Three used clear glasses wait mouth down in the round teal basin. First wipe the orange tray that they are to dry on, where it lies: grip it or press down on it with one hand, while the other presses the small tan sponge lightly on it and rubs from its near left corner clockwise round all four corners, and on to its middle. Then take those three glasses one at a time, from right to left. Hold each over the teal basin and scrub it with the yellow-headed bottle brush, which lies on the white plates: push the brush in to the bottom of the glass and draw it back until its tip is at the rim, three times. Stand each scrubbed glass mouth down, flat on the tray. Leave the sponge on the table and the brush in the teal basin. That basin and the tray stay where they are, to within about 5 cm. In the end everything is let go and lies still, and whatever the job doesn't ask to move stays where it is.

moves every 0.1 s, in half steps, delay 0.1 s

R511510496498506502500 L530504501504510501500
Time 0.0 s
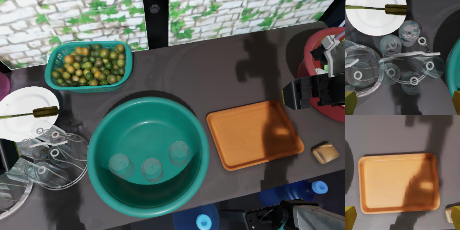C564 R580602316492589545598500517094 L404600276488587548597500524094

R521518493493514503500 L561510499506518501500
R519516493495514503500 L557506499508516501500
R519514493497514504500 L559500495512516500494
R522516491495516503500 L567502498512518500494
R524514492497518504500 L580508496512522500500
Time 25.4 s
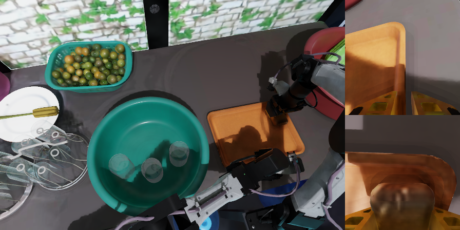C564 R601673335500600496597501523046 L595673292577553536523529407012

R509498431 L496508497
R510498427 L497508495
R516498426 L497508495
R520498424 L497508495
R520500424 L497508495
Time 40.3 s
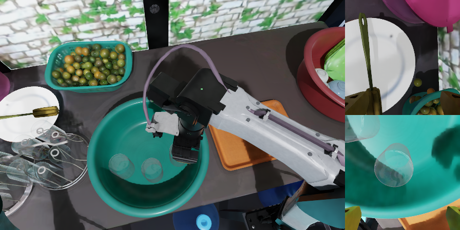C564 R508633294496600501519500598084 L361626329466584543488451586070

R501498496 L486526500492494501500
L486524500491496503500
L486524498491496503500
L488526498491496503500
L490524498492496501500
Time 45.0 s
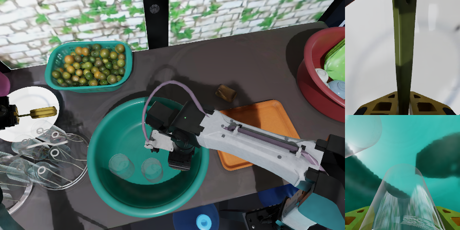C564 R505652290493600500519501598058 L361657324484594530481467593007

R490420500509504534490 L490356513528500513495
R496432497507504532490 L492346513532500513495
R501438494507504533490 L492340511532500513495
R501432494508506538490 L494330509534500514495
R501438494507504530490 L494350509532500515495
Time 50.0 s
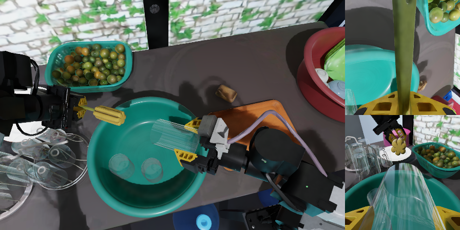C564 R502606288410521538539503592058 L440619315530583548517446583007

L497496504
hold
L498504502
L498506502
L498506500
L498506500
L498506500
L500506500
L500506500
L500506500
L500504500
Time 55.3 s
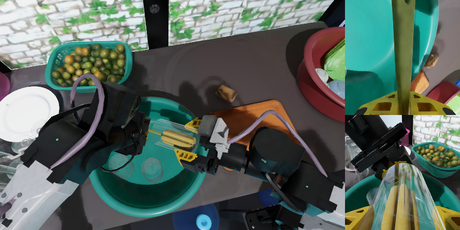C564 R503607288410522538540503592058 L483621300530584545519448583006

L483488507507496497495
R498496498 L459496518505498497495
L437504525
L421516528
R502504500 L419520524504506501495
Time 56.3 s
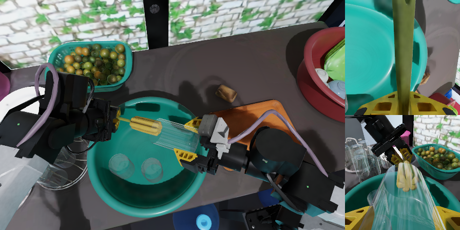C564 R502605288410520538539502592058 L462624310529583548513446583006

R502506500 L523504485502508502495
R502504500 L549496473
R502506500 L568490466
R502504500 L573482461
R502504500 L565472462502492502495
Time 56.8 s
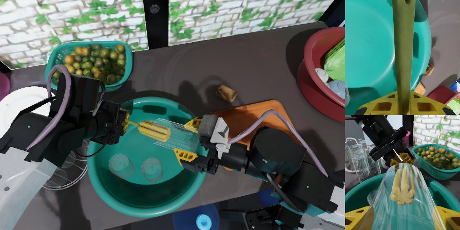C564 R502606288410521538539503592058 L470624307533583546519447583006

L562464463504490503495
L566458466506492503495
L546464475506492501495
L527472486506492501495
L498486500506494501495
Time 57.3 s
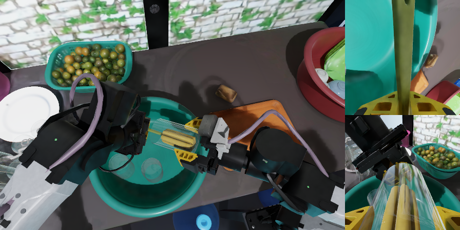C564 R502606288410521538539503592058 L483620300530584546519448583006

R500504500 L483492507506496499495
R500504500 L459502518
R500504500 L437510526
R500508500 L417520525
R500508500 L415520523504506503495
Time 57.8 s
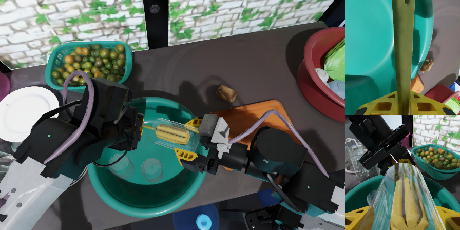C564 R502605288410520539540502592058 L478621304530583547514447584006

R500508500 L417520523504508503495
R500506500 L422518522504508503495
R522500499 L426522523504510503495
R545494499499498496490 L428530523502510502495
R561486499 L431536524500510502495
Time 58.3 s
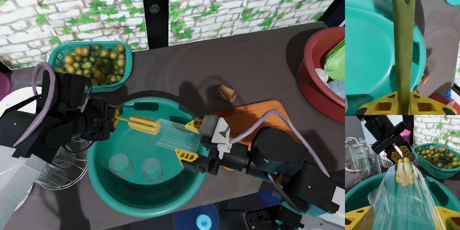C564 R504606288410522538539503592058 L460624310529582549513446583006

R569482501503496494490 L451530515500510502495
R575486502502492488490 L472516508500510502495
R570484503504488486490 L485506504502510502495
R564472506508482485490 L483498505502508502495
R562466508511478480490 L478492509502506502495
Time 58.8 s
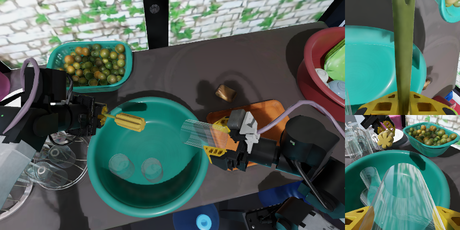C564 R521611291415536538543507590058 L451627313530583547515447584006

R557474511510474475490 L473484514504504503495
R552482516513470472490 L473482516506504503495
R548488520515468472490 L473482514506504503495
R547494524517468470490 L474484512
R549494526517470470490 L474484512
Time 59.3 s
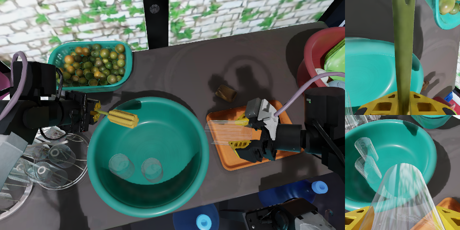C564 R537614294423557527539509592058 L447625316529583547515447583006

R552494530517470468490 L473484514
R555502535516472466490 L473482514
R563510538514472462490 L473482514
R569518539511474459490 L473482514
R572520542509476457490 L473482516
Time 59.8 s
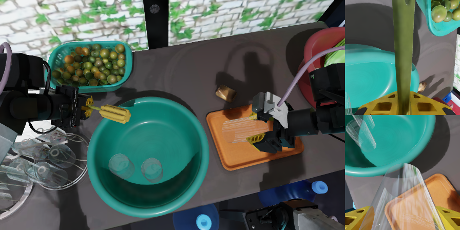C564 R550619299437576514527504596058 L441623318529583547515447583006

R575524540507476457490 L473482514
R579526539503478454490 L473484514
R581530537501478456490 L476486510
R583534535499480455490 L478486511
R570528529500484464490 L483490507
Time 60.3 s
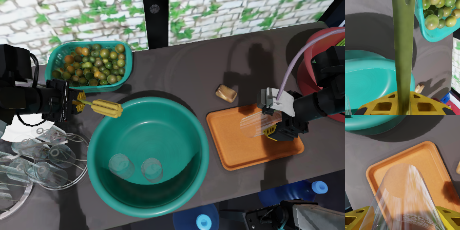C564 R563625306457590509518499598058 L437620320529583547515447583006

R571530525497484465490 L485490508
R575532526495486467490 L487492506
R580536529493486467490 L487490506
R580540529495486469490 L487492506
R580542529497486469490 L487492506
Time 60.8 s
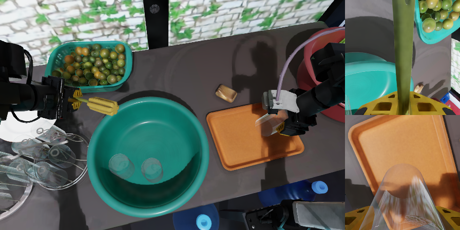C564 R577634310476597502512501599058 L435619321530583548516447583006

R577540526496488473490 L487494504
R570552517494488477490 L489494504
R565562514491490480490 L489494504
R558568505490490484490 L491494505
R542560492486492488490 L491496503
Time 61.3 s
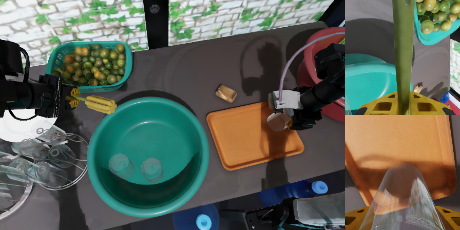C564 R590643318490599504508497600058 L434618322530583548516447583006

R526554488487492492490 L492496501
R516550488491494494490 L492496501
R512550488490494496490 L491496503
R511546483488496498490 L493496503
R508540485488496498490 L496498501
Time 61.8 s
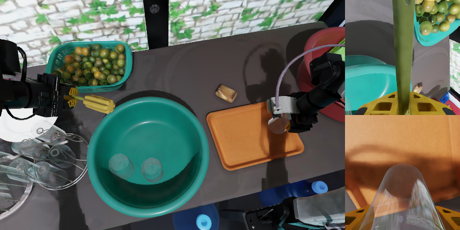C564 R594652318493600503506497600058 L433618323530582548516446583006

R508536485490496498490
R508534485490498498490
R508532485490498498490
R508532485490498498490
R508532485490498498490
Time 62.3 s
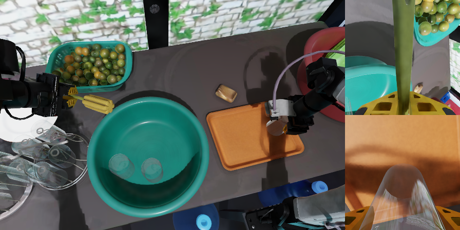C564 R594656318493600503505498600058 L433618323530582548517446582006

R508526485490496498490
R506520485490496498490
R506516485490496498490
R506516485490498498490
R506516487490498498490
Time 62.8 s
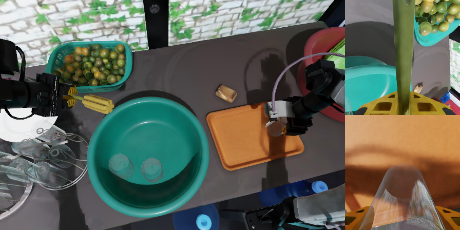C564 R594658318493600502505498600058 L433618323530582548517446582006

R506516487490498498490
R506512487492498499490
R503506492
R503502494
hold
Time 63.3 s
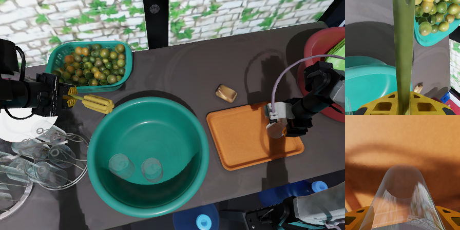C564 R595659317494600500504501600058 L433618323530582548517446582006

hold
hold
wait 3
R500502500
R502502500
R502502500500500500528
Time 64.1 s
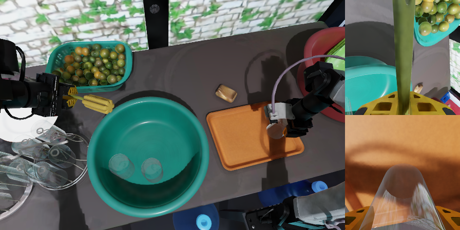C564 R595659317494600499504501600058 L433618323530582548517446582006

R502502500500500500528
R500502500500500500517
R500502502
hold
hold
R500484502
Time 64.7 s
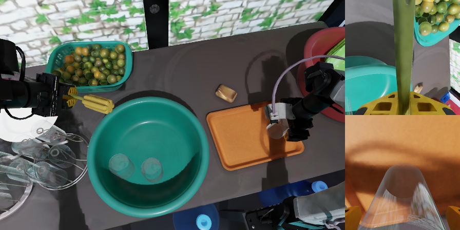C564 R596660317494600499504502600084 L433618323530582548517446582006

R500468502
R501426504
R503384519509500497500
R488366522515500496500
R471366516517502497500
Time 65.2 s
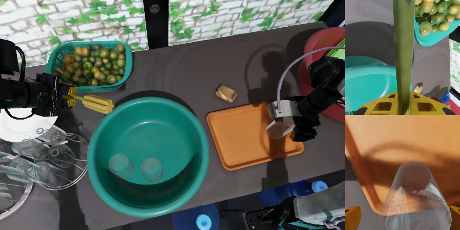C564 R595650314493599492504509600084 L433618323530582548517446582006

R445396501517504497500
R428426497519508497500
R423446488514510498500
R422458480510514500500
R419464473508514501500
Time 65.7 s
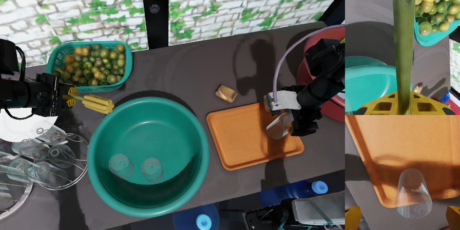C564 R584636313495600496503504600084 L433618323530582548517446582006

R420470471506514501500
R418474467504516503500
R417476465504516503500
R418478465504518503500
R419478463506518503500
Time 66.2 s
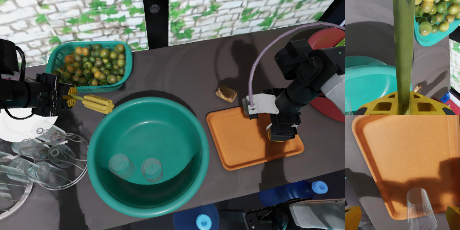C564 R565633307495600497505503600084 L433618323530582548517446582006

R419478463506518503500
R421480463504518503500
R420480465504518503500
R420480467506518503500
R420480471505518505500
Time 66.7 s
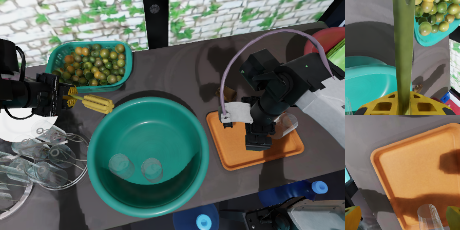C564 R550632300496600497508503600084 L433618323530582548517446582006

R419480475507518505500
R414480480507518505500
R414482480505518505500
R412484482505518505500
R410484482507518505500
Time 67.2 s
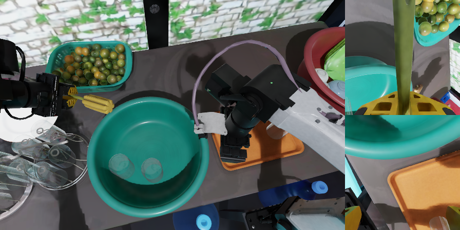C564 R533632292497600497513504599084 L433618323530582548517446582006

R410484482507516507500
R410484482507516507500
R410486482507516507500
R410486480507516507500
R408488479507516507500
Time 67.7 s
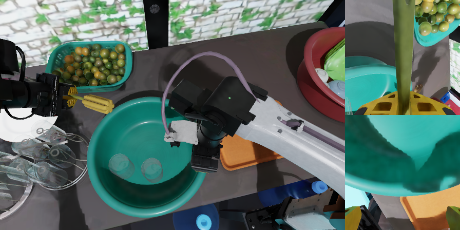C564 R517633287497600497516503599084 L433618323530582548517446582006

R406488479507516507500
R408488477507516507500
R410488478505514507500
R418486479505514507500
R428488481505512507500
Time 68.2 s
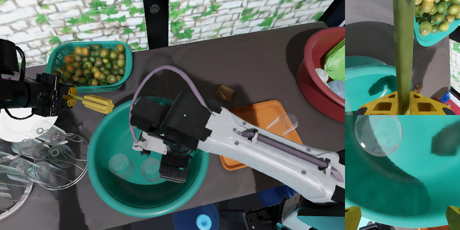C564 R500634282496600499521502598084 L433618323530582548517446582006

R442488483505512507500
R456484487505510507500
R463484490503508507500
R465484492503506507500
R465486492503506507500
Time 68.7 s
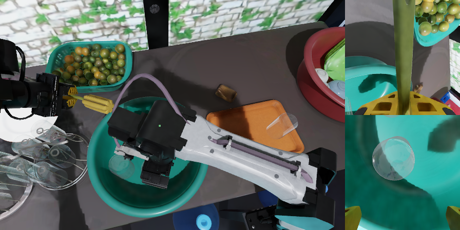C564 R491635280495600500525501597084 L433618323530582548517446582006

R467486489503504505500
R471484489503504505500
R471484491503504507500
R471486491505504507500
R475486492503504505500
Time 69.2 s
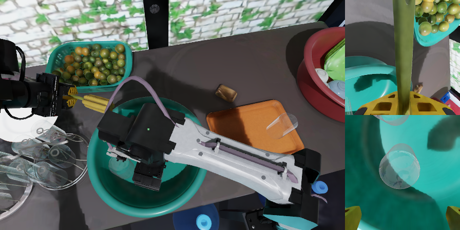C564 R487635278495600500526502597084 L433618323530582548517446582006

R479486493503504505500
R484486498503504507500
R486484498503502507500
R488484496503502505500
R488484496503502505500
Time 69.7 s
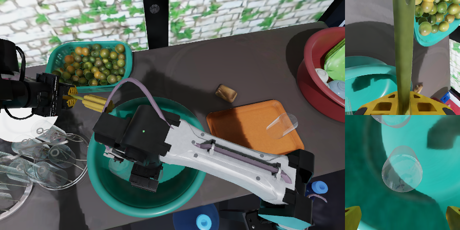C564 R485635278495600500527502596084 L433618323530582548517446582006

R490488496503502505500
R494494499
hold
hold
hold
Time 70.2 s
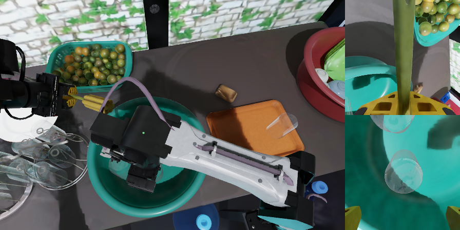C564 R484633278493600501528501596084 L433618323530582548517446582006

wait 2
R498530500
R496560501
R505560497497498493500
R513558496497498493500
R507566497
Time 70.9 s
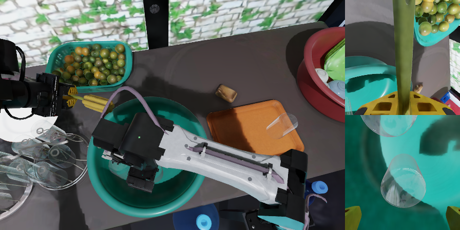C564 R482641278493600501528501596084 L433618323530582548517446582006

R511586496499500494500
R515560494499500494500
R513550496
R513554496
R515550496
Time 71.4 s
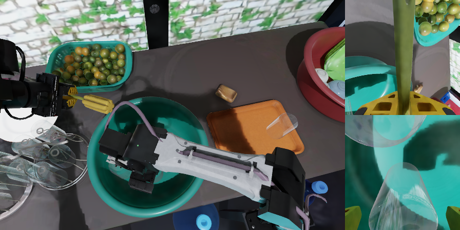C564 R481655278493600502528500596084 L433618323530582548517446582006

R517538495
R513522496
R515518496
R513514496
R513514496
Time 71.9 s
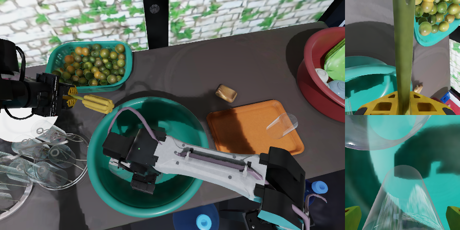C564 R482658278494600502528500596084 L433618323530582548517446582006

R513512496498500498492
R513512496498500498492
R511506498498500498484
R504498499498500500484
R502496500500500502484
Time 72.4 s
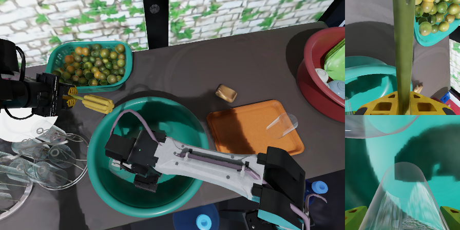C564 R483661278496600501528500596067 L433618323530582548517446582006

R502496500500500502484
R502496500500500502484
R502496500500500500492
R502496500500500500492
R500482500500500500492
